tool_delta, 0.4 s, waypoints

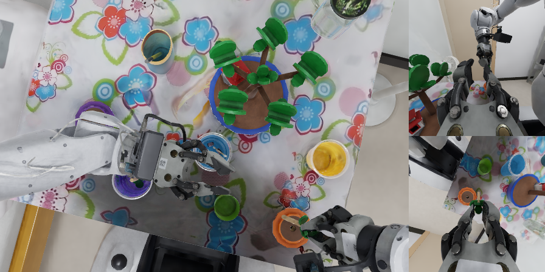R 194 669 -116, -48 87 4, -25 -19 95, 17. L 44 609 -33, 91 -33 -25, -25 5 -97, 20. Camera 849, 2 100 6, 100 -2 0

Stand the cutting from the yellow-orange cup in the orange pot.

R495480517516476502495 L500500500500500500501
